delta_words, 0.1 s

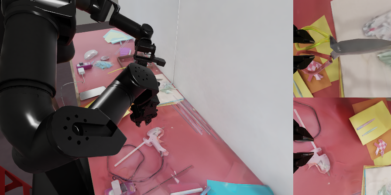R -25 559 544, -9 94 33, 96 -1 29, 23. L -71 627 945, -30 95 -7, 17 -2 -98, 25. Camera 709, -1 62 78, 100 1 0

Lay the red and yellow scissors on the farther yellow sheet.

R right 0 tipaway 0 close 1 L left 20 down 2 away 17 cw 17 tipleft 1 close 25
